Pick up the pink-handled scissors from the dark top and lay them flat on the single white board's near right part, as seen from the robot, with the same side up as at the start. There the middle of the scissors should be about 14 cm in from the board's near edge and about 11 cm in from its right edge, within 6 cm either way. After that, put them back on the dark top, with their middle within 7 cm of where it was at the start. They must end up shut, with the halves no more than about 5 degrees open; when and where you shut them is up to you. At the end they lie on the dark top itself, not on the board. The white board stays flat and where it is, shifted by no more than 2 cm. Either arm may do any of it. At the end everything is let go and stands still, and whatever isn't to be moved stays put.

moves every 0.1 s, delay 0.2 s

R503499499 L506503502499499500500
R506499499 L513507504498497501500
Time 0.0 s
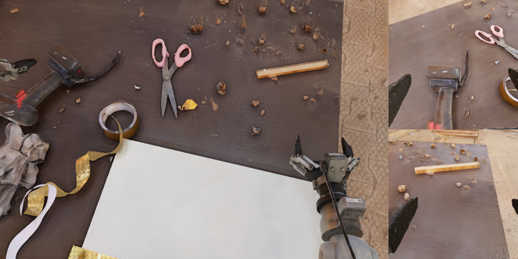C563 R575706352506530595600496495101e563695189 L411668384543560567584501445100e358623246

R511498498e519495496 L527514507496495502490
R513497497e524493495 L536519509495494502490
R517497495 L545524510493494503484
R519496495 L548530511492492504489
R522495495 L550533510491492505484
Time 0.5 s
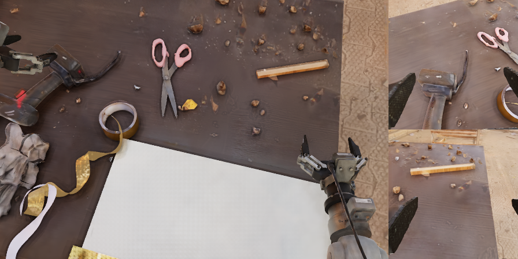C563 R580705351505530595600497495101e568693189 L424673390535564568589498455089e361610257

R522495495 L550535509490492505489
R522497494e514494495 L549531511491490504481
R521497494e514493496 L548527514491489504486
R518497495 L549527514491490504485
R516497496 L550525517493490503491
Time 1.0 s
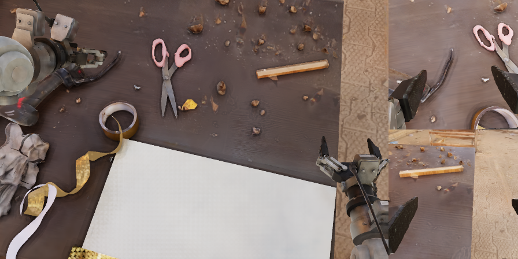C563 R591702349506529595600497495101e574691187 L450689397516578560597498476063e383588291

R515498496 L551527518494491503495
R514499497 L551528518495493503500
R512499497 L548525518495494502500
R510499497 L543523517495493501500
R509499497 L532516514496494501500
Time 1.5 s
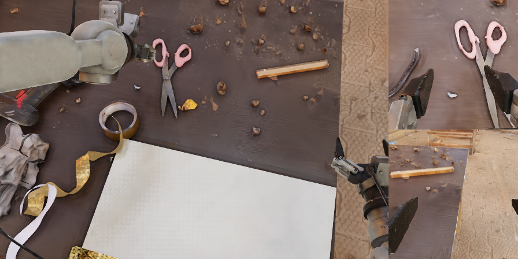C563 R597700348506529595600496495101e577689187 L472701404505585553599500490056e406589312

R508499498 L524512510497495501500e523524513
R505500499 L510506506499497501500e507518506
R502501499 L506503502
hold
hold
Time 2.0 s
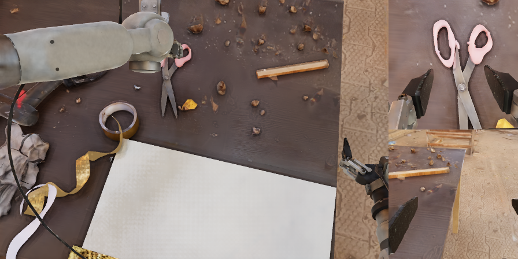C563 R600700347506530595600496495101e578689186 L482706409501587550600501497056e419597320

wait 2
L502510499
L504519498
L506535497
L505545497e507534506
L501542497e503533504
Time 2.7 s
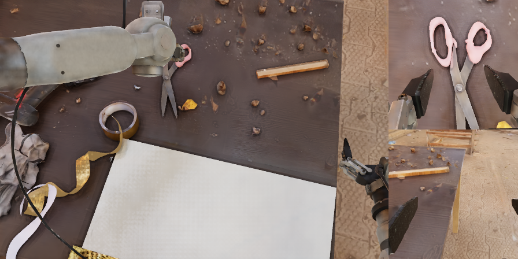C563 R600700347506530595600496495101e578689186 L484712409501586550600501496056e420601321

L501533497
L501519501
L501513500
L500506501500500500460
L499502501500500500460
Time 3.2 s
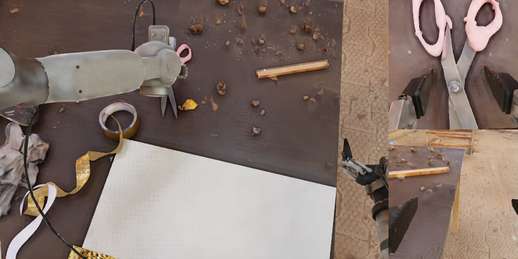C563 R600700347506530595600496495101e578689186 L484727408501587550600501496056e423611322

L499501500500500500460
L499502499500500500471
L499502499500500500475
L499501500500500500475
L499501499500500500475
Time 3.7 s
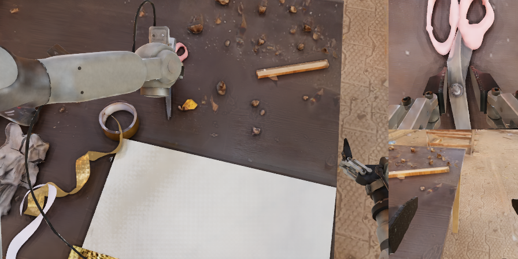C563 R600700347506530595600496495101e578689186 L485727408501587550600501496025e423610322

L499494499
L499486499
L500468501
L501454503
L506448498e483481494
L509451491e483484493
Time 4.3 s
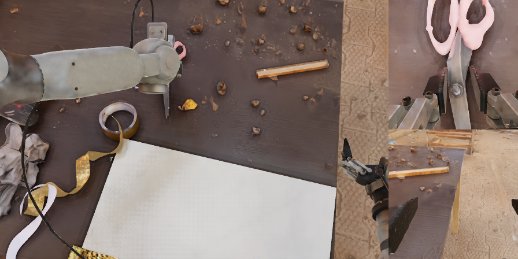C563 R600700347506530595600496495101e578689186 L483716407500587549600502497025e420606321

L515468482
L516481479
L510492486
L504494496
L501494503
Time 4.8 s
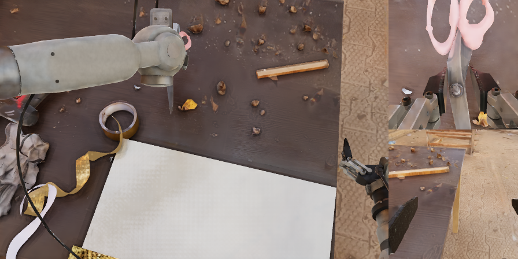C563 R600700347506530595600496495101e578689186 L488706399501587549600502496025e416601320

L501495503
L501495502
L501495502
L501496502
L501498501
hold
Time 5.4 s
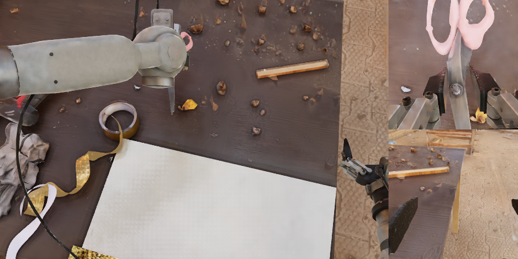C563 R600700347506530595600496495101e578689186 L488705400501587550600501496025e416600319

hold
L504500493500502500490
L508500486500504500490
L515502471499508500490
L520503461499511500490
L525504451500515500490e490501497
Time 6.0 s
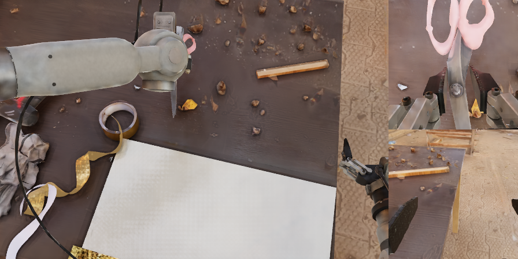C563 R600700347506530595600496495101e578689186 L491704395503587550600501491025e415600319

L527504446500516500490e492501497
L529505442499516500490
L530504442499516500490
L529504443499516500490
L529504442499517500490
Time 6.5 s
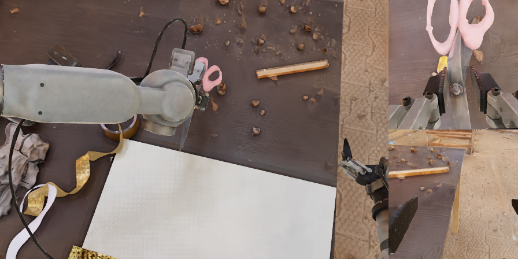C563 R600700347506530595600496495101e578689186 L507706368517586547593501463025e413599318

L528504442499517500490
L528504443499516500490
L528504442499516501490
L528505442500517501490
L528505442500517500490
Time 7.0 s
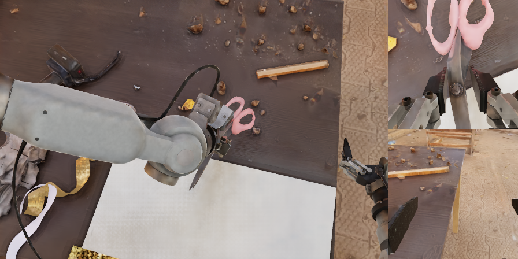C563 R600700347506530595600496495101e578689186 L520706344528587541581501441025e418598320

L528505442499516500490
L528505442499516500490
L529503442499516500490
L526504444499517501490
L526503447500519500490
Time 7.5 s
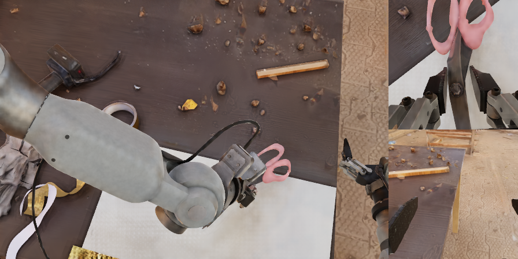C563 R600700347506530595600496495101e578689186 L537708315540587530559501420025e432600323

L524509450499517500490
L522514451499515501490
L516524464499508501490e523536503
L510532477e515547503
L503531487
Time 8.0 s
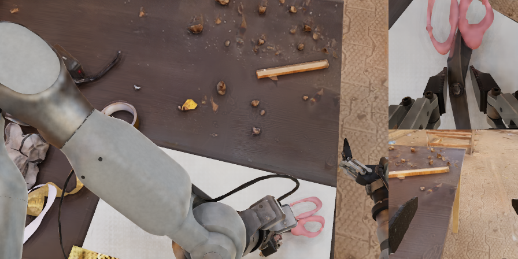C563 R600700347506530595600496495101e578689186 L548712296546586521540502408025e444604324

L501523493
L499515499
L499511498e497515500
L499506498500501500523e496512500
L499503499500500500523
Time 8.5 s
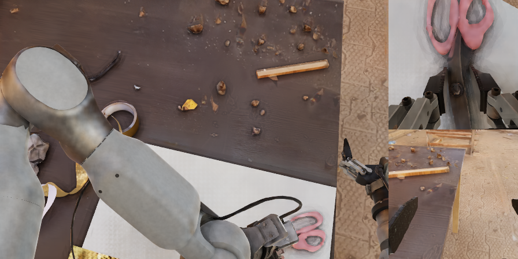C563 R600700347506530595600496495101e578689186 L549722293545587521540501408025e447616325

L500501499500500500521
L499502498499500500507
L499502498
L499502498
hold
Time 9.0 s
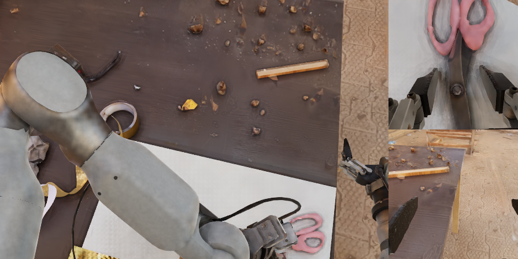C563 R600700347506530595600496495101e578689186 L549722293545587520540501408047e446618325

hold
L500495500
L500490500
L500482500
L500478501
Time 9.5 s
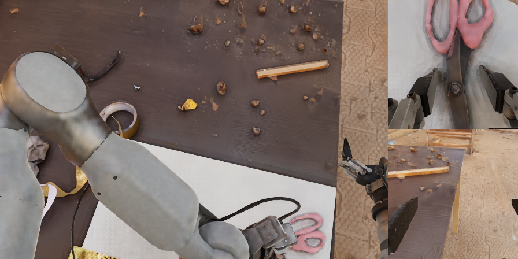C563 R600700347506530595600496495101e578689186 L549721293545587520540500408047e445617325

L501480501
L501483501e494499500
L500491500e495503500
L501497499
L499500498
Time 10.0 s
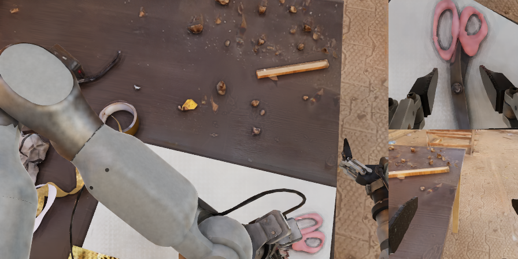C563 R600700347506530595600496495101e578689186 L549713293546587521540501408047e443614325

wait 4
L499508500
L499516500500501501500
L498521500
L499521500501501501500
L499517499
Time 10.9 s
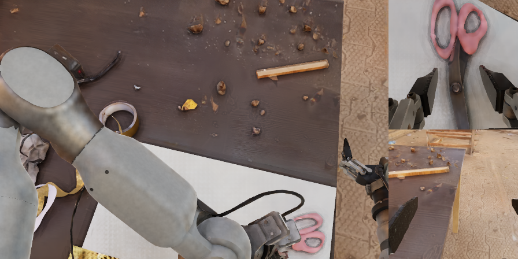C563 R600700347506530595600496495101e578689186 L549718293545587520539501408047e444617325

L499513499
L500507500500501500460
L500503500500501500460
L500501501500500500463
L500501501500500500476
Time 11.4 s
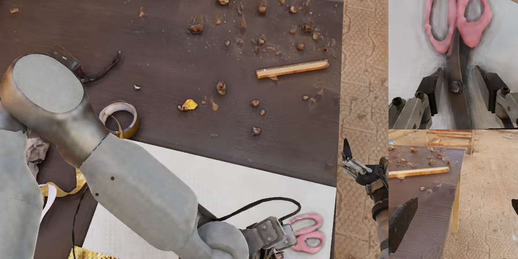C563 R600700347506530595600496495101e578689186 L549722292545587520538501407024e445619325

L500501501500500500476
L500501501500500500476
L499492501
L499482501
L499465505
L498454510
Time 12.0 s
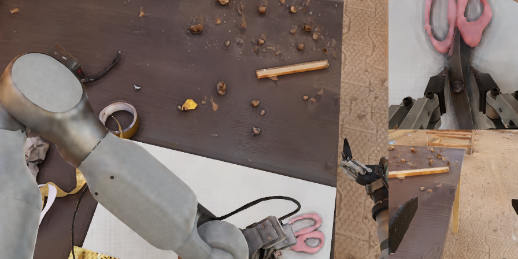C563 R600700347506530595600496495101e578689186 L548720293544588519538501408024e442617325

L494463519
L491478524e468488498
L492492516e479498498
L499495505
L502497498
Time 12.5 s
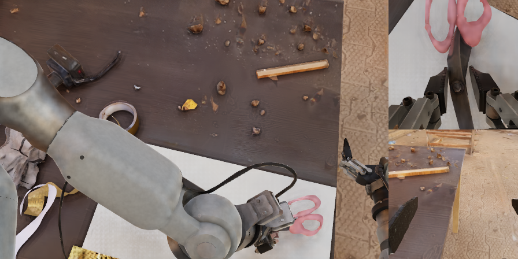C563 R600700347506530595600496495101e578689186 L543707301545587520538502408024e434609324

L502498498
L502498498
L501498499
L501498499
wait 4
L497500507500498500490
L493500514500496500490
L486499528500492500490
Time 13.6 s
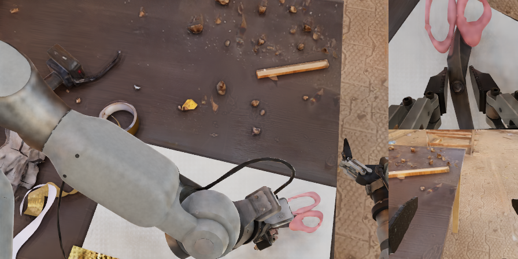C563 R600700347506530595600496495101e578689186 L543706302545587520539501408024e430608324

L481499538500489500490
L476500549500485500490
L473500553500484500490
L472500556501484500490
L472499556501484500490
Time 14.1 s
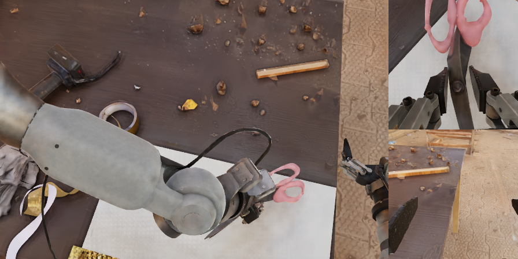C563 R600700347506530595600496495101e578689186 L534706319541587528555501417024e421607321

L472500556500484500490
L471499557500484500490
L471499557500484500490
L471499556500484500490
L472499556501484500490e493495496
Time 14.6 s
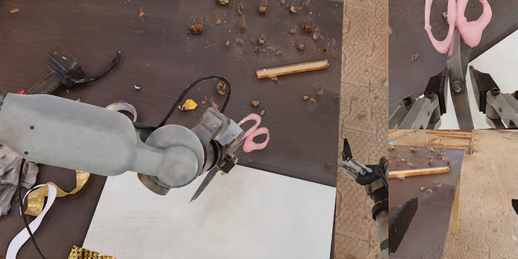C563 R600700347506530595600496495101e578689186 L518705347531587538577501436024e410606317

L472498557501484500490e496495498
L471498557500484501490
L469499557500483501490
L470498558501483500490
L471497557501484500490
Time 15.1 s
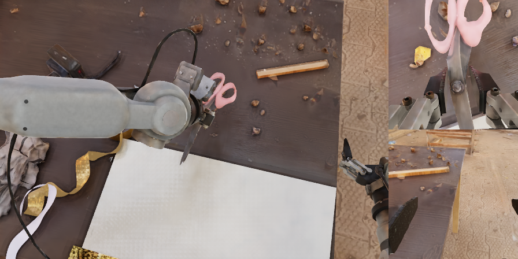C563 R600700347506530595600496495101e578689186 L505705370520588544590501457024e407605316

L470499556501484500490
L471499556501484500490
L473502551500482500490
L475503547500481500490
L481525537500488500490
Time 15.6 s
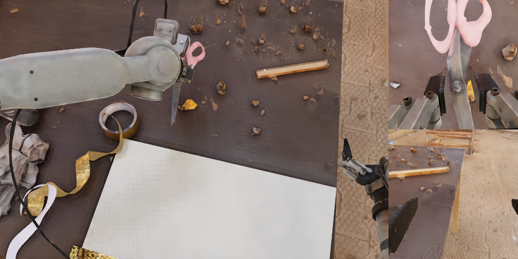C563 R600700347506530595600496495101e578689186 L489704398505587549599501487024e410608318

L484545530501496500490
L488553514
L491547504
L498531500e513508504
L497522500e511502503
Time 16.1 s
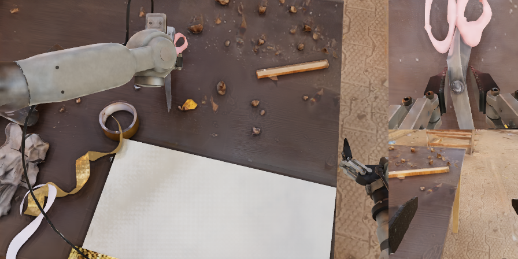C563 R600700347506530595600496495101e578689186 L485720408503587550600501493024e416614320

L496512502
L497508503
L498506501500499501524
L498504500500499501524
L498502500500499500521
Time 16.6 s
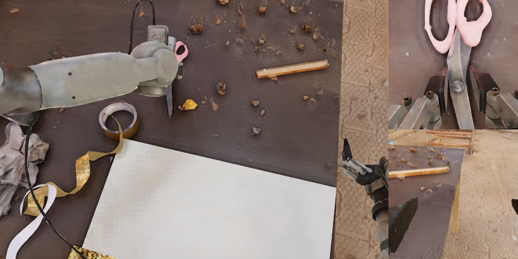C563 R600700347506530595600496495101e578689186 L485727408502587549600501494025e419616321

L498502500500500500508
L498502500
L498502500
L498502500
L498502500
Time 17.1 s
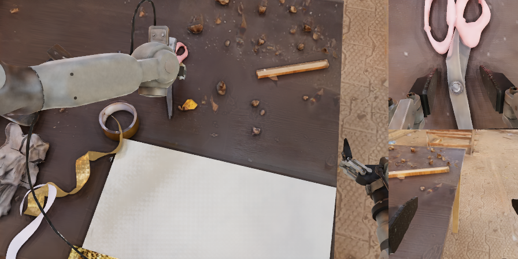C563 R600700347506530595600496495101e578689186 L485727408502587550600501494047e419617321

L498501500
hold
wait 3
L500494500
L500488500
L501473500
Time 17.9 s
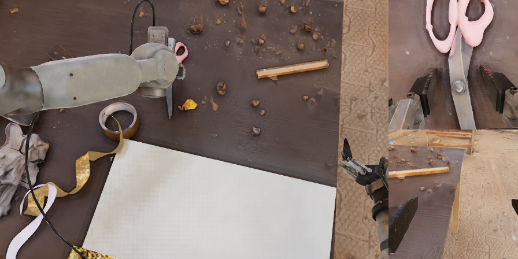C563 R600700347506530595600496495101e578689186 L484727408502587550600501494047e418615321

L502462500
L504455502
L504456501
L503466501
L503474501
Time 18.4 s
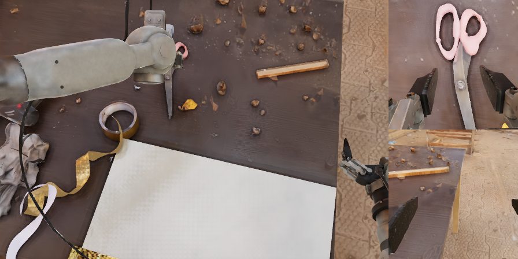C563 R600700347506530595600496495101e578689186 L483711408501587549600502494047e415609320

L502487499
L502494500
L502498499
L501499499
hold
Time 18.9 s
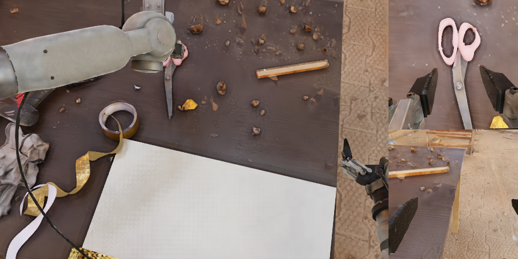C563 R600700347506530595600496495101e578689186 L484705408502587550600501494047e414605319

L501498500
L501498500
hold
hold
hold
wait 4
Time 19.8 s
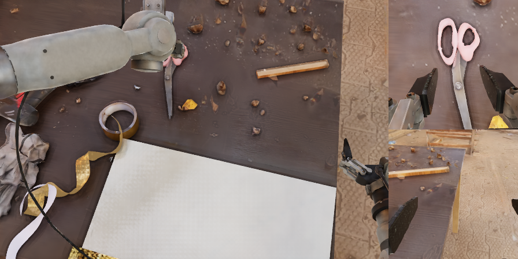C563 R600700347506530595600496495101e578689186 L484705408502587550600501494047e414605319

hold
hold
hold
hold
hold
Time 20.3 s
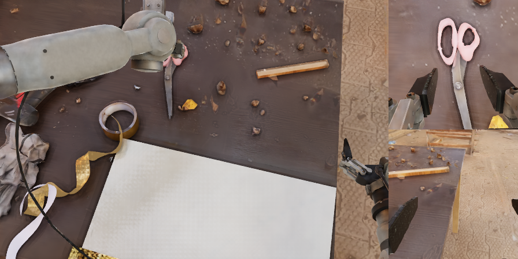C563 R600700347506530595600496495101e578689186 L484705408502587550600501494047e414605319

hold
hold
hold
hold
hold
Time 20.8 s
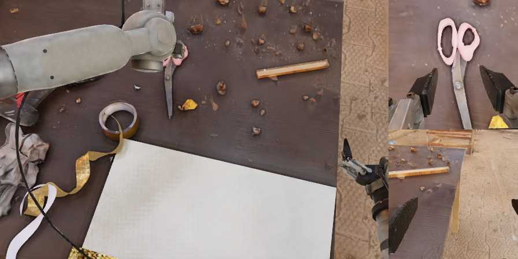C563 R600700347506530595600496495101e578689186 L484705408502587550600501494047e414605319

done
